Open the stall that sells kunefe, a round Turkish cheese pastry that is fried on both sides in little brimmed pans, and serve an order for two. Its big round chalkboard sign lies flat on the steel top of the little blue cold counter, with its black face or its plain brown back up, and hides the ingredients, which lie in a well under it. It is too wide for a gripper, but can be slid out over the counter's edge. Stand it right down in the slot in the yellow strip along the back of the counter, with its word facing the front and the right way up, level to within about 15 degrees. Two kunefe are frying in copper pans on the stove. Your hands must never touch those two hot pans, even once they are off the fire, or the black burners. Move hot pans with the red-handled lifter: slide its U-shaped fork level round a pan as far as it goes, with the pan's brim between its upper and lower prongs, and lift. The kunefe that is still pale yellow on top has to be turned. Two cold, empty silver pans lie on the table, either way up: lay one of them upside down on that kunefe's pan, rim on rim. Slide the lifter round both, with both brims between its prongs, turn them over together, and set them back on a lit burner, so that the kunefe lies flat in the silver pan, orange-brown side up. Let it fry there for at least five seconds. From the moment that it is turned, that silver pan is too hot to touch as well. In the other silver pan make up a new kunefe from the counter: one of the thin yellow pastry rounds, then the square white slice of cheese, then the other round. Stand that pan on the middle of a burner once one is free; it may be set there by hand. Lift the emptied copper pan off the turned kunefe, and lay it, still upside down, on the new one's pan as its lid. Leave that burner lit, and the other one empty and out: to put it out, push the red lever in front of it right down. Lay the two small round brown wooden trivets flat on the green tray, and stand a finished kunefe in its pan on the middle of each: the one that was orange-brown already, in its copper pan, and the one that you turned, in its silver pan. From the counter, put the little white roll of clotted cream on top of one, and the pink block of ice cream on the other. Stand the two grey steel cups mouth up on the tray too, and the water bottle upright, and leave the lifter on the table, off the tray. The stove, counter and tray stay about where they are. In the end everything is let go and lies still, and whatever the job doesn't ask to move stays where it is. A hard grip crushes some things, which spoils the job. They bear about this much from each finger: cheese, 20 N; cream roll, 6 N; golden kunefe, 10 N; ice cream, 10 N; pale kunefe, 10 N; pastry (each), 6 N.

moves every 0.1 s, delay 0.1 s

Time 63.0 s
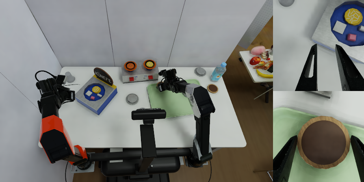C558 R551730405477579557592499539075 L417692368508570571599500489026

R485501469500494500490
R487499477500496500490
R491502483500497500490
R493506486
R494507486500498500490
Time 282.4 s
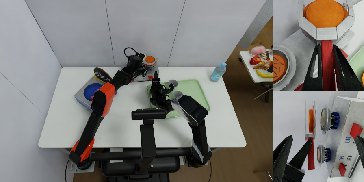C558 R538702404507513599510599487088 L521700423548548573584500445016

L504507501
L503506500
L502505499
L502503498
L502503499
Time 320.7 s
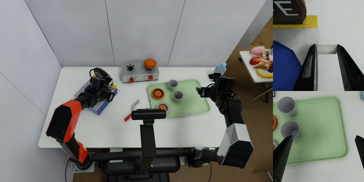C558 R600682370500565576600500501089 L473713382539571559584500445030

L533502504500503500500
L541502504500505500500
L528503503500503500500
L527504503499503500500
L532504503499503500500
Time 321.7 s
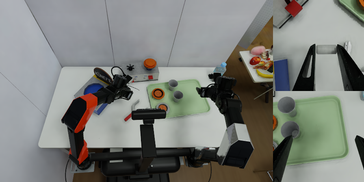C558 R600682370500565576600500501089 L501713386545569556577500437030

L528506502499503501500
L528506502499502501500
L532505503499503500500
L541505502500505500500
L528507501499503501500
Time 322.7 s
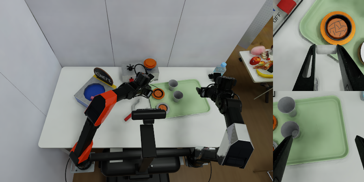C558 R600682370500565576600500501089 L531714388552570550569500428030

L522507502500502501500
L523507501
L519508500499502500500
L515507501
L510505501
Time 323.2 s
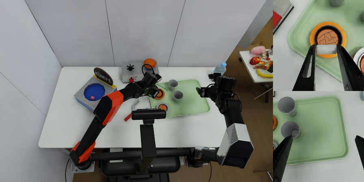C558 R600682370500565576600500501089 L539716389552570549568501427030

L509506500500501500500
L507507500
L507509500
L507508500
L505508499
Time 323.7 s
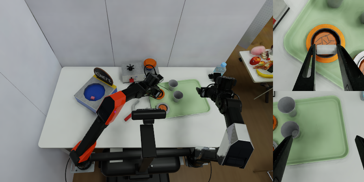C558 R600682370500565576600500501089 L542719389552570548567500426030

L503507499
L501505500
L501502500
hold
hold
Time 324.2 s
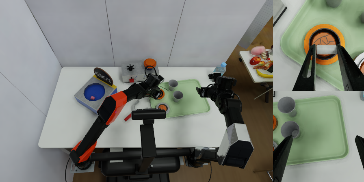C558 R600682370500565576600500501089 L542720389553570548567500426030

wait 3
L503508501500501501500
L504514502
L505517503
L503514502
L502511502
L502509501
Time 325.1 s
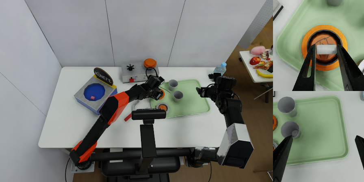C558 R600682370500565576600500501089 L544725391552571548567500426030

L502509502
L502509502
L501507501
L501506501
L501504501
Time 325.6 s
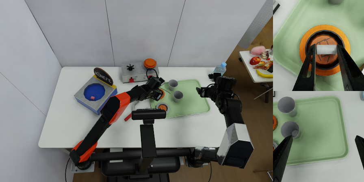C558 R600682370500565576600500501089 L545728391552571548567500426030

L500504501500500500507
L500502501500500500507
L500501500500500500505
hold
hold
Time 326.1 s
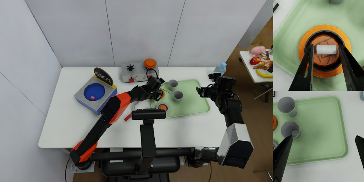C558 R600682370500565576600500501089 L545729391552571548567500426036

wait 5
L494488496
L488476491
L477470489500499499500
L470470489500497499500
L470477490500497500500
L467483495500495499500
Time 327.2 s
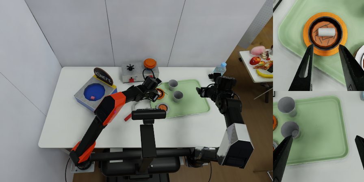C558 R600682370500565576600500501089 L536722386551572547568500426036

L463488496500494499500
L458491496500493500500
L471491498501495500500
L472491498501495500495
L467492497500495500495
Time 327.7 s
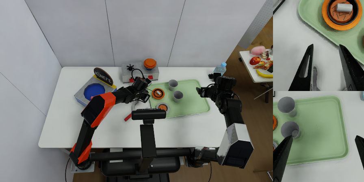C558 R600682370500565576600500501089 L522719383547572551573500432035

L458493496499494500500
L471492498500495499500
L472491497501495499500
L467492496501495500500
L459493495500494500500
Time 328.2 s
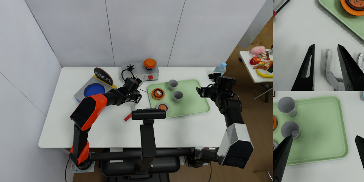C558 R600682370500565576600500501089 L507718381542573554579500438032

L471493498500495500500
L473492497500495499500
L468493496500495500500
L459494495500494500500
L472493497500495499500
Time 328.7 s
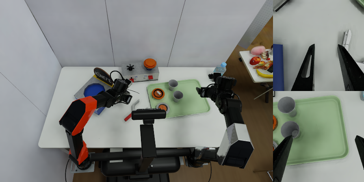C558 R600682370500565576600500501089 L491717379537574556584500445032

L472494496500495500500
L467494495500495500500
L459494495500494500500
L472493496500496500500
L472494496500495500500
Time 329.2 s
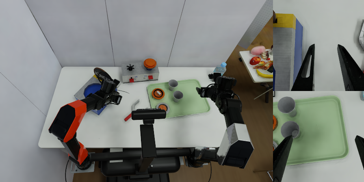C558 R600682370500565576600500501089 L477715377532574559588500452032

L467495495500495500500
L459495494499493501500
L472495495500495500500
L473494495500496500500
L467495494500496500500
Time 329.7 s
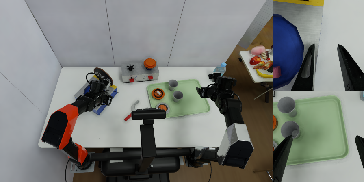C558 R600682370500565576600500501089 L463714374528575560591500458032

L459494494500493500500
L472496495500495500500
L473496496500495500500
L470497495499495500500
L467497495499494501500
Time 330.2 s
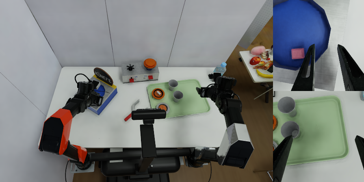C558 R600682370500565576600500501089 L448712372522576561594500466032

L475497496500495500500
L481501500500496500500
L484504502
L487506502499498500500
L490505502
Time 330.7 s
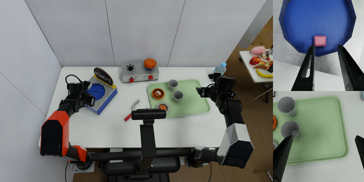C558 R600682370500565576600500501089 L439713371519576562596500471032

L496505503
L499506505
L501507505
L501507504
L501506503
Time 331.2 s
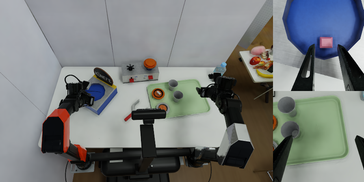C558 R600682370500565576600500501089 L438715373518576562596500471032

L501505503
L501504502
L501502501
hold
hold
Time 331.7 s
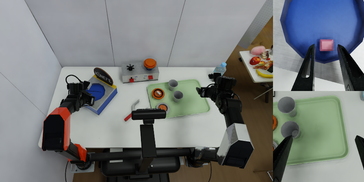C558 R600682370500565576600500501089 L438717374519577562596500471032

hold
L501502501
L501504501
L501506501
L501506501500501500500
L501506502
L500506501
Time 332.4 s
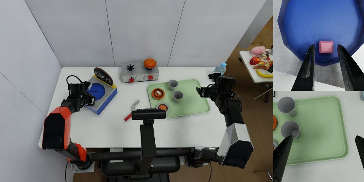C558 R600682370500565576600500501089 L439718375519576562596500471032

L500505501
L500504501
L501503501500500500495
L501502500500500500495
L501501500500501500495
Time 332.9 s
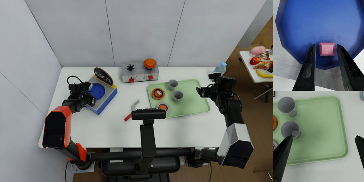C558 R600682370500565576600500501089 L439720375519576562596500470028

L500500500500501500495
L499500500500500500495
L499500500500500501495
L500500500500500500495
hold
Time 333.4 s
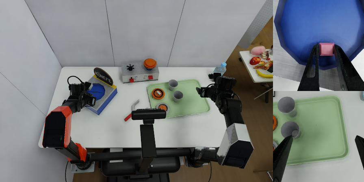C558 R600682370500565576600500501089 L439720375519576562595500470022

hold
hold
L500485500500500500508
L500470500
L500473502
L500485502
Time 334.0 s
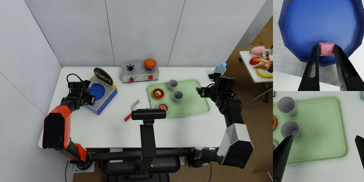C558 R600682370500565576600500501089 L439713376519576562595500470021

L500497499
hold
hold
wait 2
L515501497500503500500
L530501495500505500500
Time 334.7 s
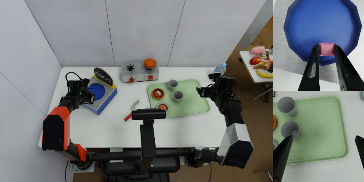C558 R600682370500565576600500501089 L440713376520576562595500469021

L540501494500508500500
L528499496501506500500
L528500496501506500500
L533500496500506500500
L541501495500508500500
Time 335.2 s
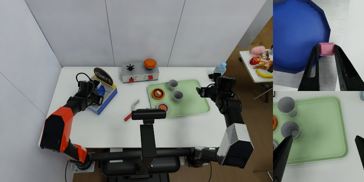C558 R600682370500565576600500501089 L456713373526577559591500459021

L529501497500505500500
L529502497500506500500
L533501497501506500500
L541501495501508500500
L529501496500506500500
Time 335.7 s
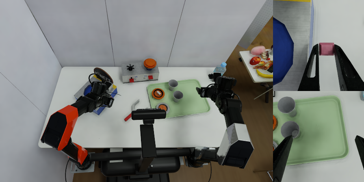C558 R600682370500565576600500501089 L472714371532577556587500450021

L529502497500506500500
L533502497500505500500
L541502495500507500500
L530502497500506500500
L529503497500506500500
